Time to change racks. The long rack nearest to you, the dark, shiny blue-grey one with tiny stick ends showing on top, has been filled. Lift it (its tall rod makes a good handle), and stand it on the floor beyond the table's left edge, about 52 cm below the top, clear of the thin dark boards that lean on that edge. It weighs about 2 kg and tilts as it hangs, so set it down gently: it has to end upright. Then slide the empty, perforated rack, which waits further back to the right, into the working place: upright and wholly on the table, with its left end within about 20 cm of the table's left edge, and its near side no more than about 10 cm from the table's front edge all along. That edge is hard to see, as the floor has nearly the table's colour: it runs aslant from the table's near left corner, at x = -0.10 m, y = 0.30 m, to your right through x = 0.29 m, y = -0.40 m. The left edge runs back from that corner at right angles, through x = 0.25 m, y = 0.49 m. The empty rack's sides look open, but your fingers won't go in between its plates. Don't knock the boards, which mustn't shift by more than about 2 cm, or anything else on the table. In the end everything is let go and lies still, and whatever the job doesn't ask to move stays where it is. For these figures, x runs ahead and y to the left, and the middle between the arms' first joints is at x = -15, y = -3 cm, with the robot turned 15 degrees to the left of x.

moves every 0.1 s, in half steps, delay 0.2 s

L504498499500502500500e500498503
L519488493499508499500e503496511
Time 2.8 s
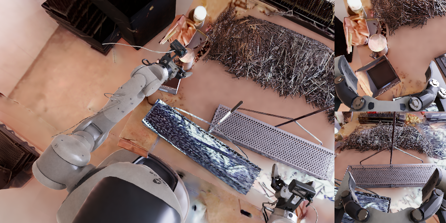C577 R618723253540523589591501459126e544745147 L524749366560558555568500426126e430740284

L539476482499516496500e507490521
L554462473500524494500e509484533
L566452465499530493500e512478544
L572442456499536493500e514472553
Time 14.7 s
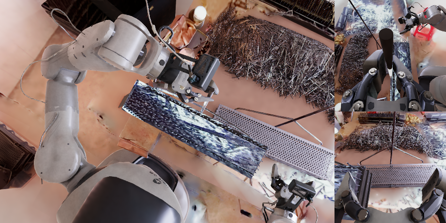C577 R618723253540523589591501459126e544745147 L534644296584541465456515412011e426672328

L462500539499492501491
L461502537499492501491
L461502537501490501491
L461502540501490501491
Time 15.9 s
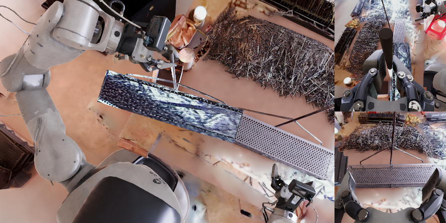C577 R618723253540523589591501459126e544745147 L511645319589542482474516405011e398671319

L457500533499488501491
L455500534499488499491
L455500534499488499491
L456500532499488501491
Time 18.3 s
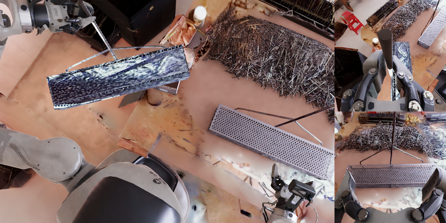C577 R618723253540523589591501459126e544745147 L456645353585542532528516405011e366659277

L446500522499482499491e492510477
L446500519499482499491e493512479
L444500517499482499491
L444500517499482499491
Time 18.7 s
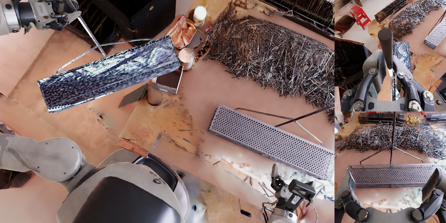C577 R618723253540523589591501459126e544745147 L447645356581542541537516409011e364659272

L443500516499482499491
L445500514499482499491
L446500513499482499491
L445500512499482499491
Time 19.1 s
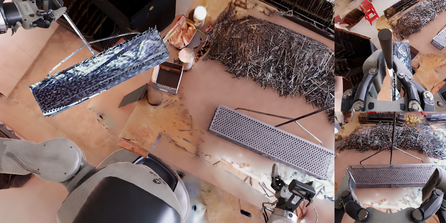C577 R618723253540523589591501459126e544745147 L435645360575542551549516414011e363660266

L446502510499482499491
L446502510499482499491
L446504507499482499491
L446504507499482499491
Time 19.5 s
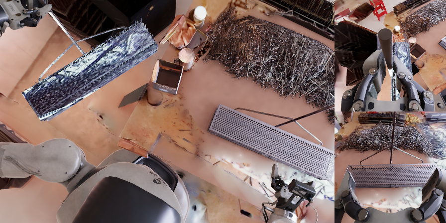C577 R618723253540523589591501459126e544745147 L426645361569542559558516420011e363661261

L467502504499488499491
L473504504499490499491
L470504504499490499491
L474504502499490499491
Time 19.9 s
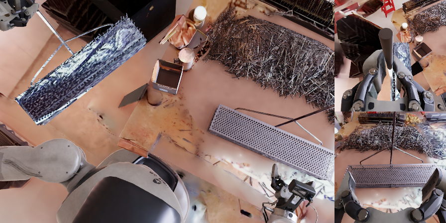C577 R618723253540523589591501459126e544745147 L417646363563542566566516427011e362661257

L479504501499492499491
L482504501499494499491
L483504502499494499491
L487502501
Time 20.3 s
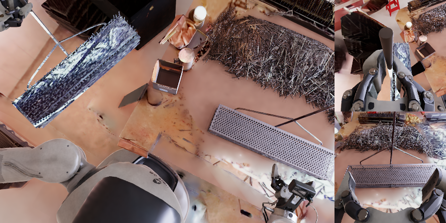C577 R618723253540523589591501459126e544745147 L413646363559542569570516430011e362662255

L487502501500494500491
L484504501500494500491
L487504501
L492504500499496499491
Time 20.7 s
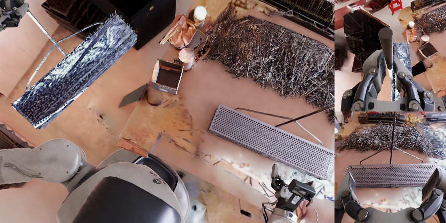C577 R618723253540523589591501459126e544745147 L409647363556542571573516433011e362662253

L493502501
L494500500
hold
hold
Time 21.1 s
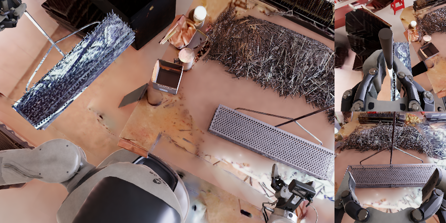C577 R618723253540523589591501459126e544745147 L408647363555542572574516434011e362662252

hold
R501502501 L497502500
R506506503497500497500 L494504500500498500491
R511512506496498493494 L489506500500496500491
R514516509495496491494 L483508500500494500491
R520524512490496490492 L477512500500490500491
R525528515489494486495 L473514501499490501491
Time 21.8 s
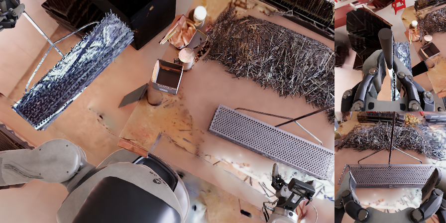C577 R620725254540524589592498460123e545744147 L406648363554542573575516436011e362663251

R528532518488494484494 L469518499499488501491
R529534516488496484500 L463520499500486500491
R527532516489494486494 L458524499500484500491
R527534516489494486500 L456526498500484500491
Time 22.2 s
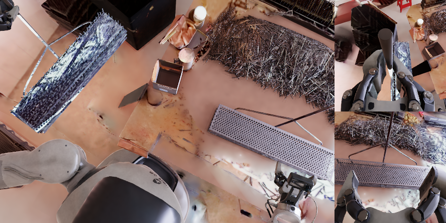C577 R626731257539527588592483464115e551743148 L399651363547542578581516443011e362664247

R528534518488494484494 L458530496499482499491
R526534519488494484500 L458532496499482499491
R528532518488494484494 L462534495500484500491
R528532518486494486500 L463534496500482500491
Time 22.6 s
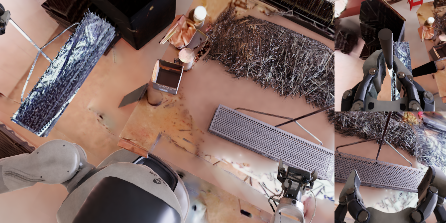C577 R630737260539529587591471469110e555741149 L391655363538542582587515452011e363666242

R529532516489494486494 L465536495500482500491
R529532516489494486500 L469538494499484501491
R528536515486494486494 L472542494499482501491
R527532516488494484500 L472544494500482500491
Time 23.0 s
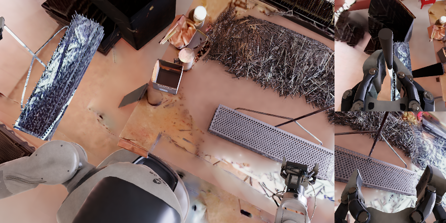C577 R636743263539532586588459476104e560739150 L382662362527542587592515464011e364669236

R528532518488494484495 L476546492500482500491
R528534518488494484500 L480548494500482500491
R528532518488494484494 L485552493499484501491
R527532516488496484495 L487554493499484501491
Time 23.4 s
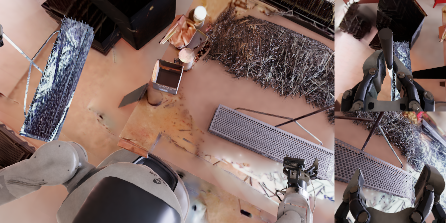C577 R642749266539535585583447484098e565737153 L375671361515542590596515477011e366673231

R529532516489496486494 L487556493499484501491
R529532516489494486500 L490558493500484500491
R529532516488494484494 L493560493500484500491
R529532516488494484500 L496562496499486501491
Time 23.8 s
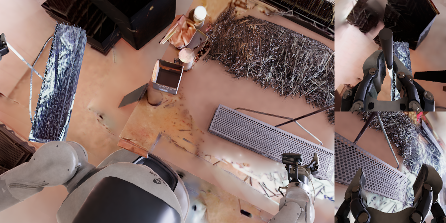C577 R648757270540538583576436493091e570735158 L370682359501542591599515492011e368676226

R529532516488494484494 L499562496499486501491
R531532515488496484500 L497562494500486503491
R528530515489496486500 L500562494500488503491
R525530517489494486500 L501564496499490501491
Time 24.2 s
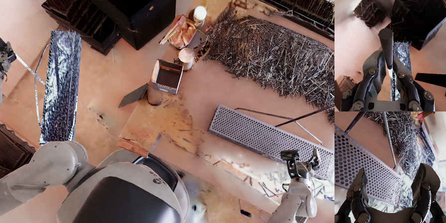C577 R654763272542540582568426502085e574733163 L367695358490542590599514504011e370680223

R522526515490496487500 L503564497499490501491e504524499
R520522512492498491500 L503564497499490501491
R511514509494498494500 L506560497501490501491
R508508506 L506560497501490501491
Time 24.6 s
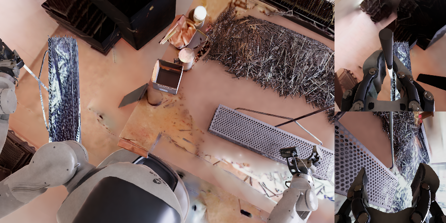C577 R658768275543542580561421509084e577732167 L365708357482543589598514513011e371683222

R503504503 L507560499500492503491
L510560499500492503491
L508560500500492503491
L510560502500494503491
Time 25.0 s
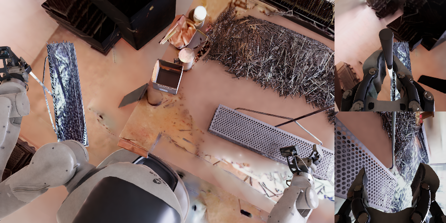C577 R659769276543542580560421510084e577732169 L364719356475542587597514521011e371687223

L510558502500494503491
L510558502500494503491
L511556503501494501491
L513556504501496501491
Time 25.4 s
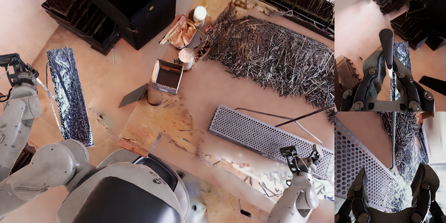C577 R659769276543542580560421510084e577732169 L363734355467543584595514529011e371692225

L514554506501496504491
L514554506501496504491
L513554504503496503491
L514552506503496503491
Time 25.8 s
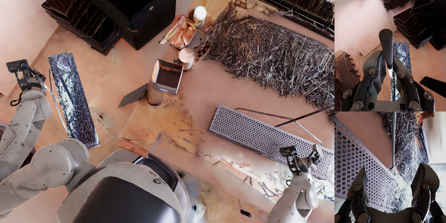C577 R659769276543542580560420510084e577732169 L363745355463543582593514534011e372698228

L514552506500496503491
L514552509501498504491
L514550509503498503491
L514550509503498503491
